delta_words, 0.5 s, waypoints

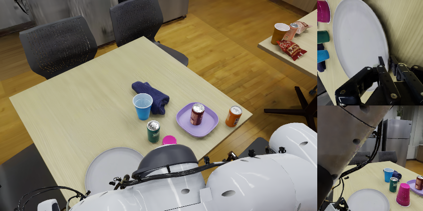R -236 881 263, 41 68 61, -38 74 -56, 19. Camera 907, 0 77 64, 100 0 0

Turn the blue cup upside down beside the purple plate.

R left 3 up 77 away 8 tipnear 4 ccw 6 tipright 12 open 44
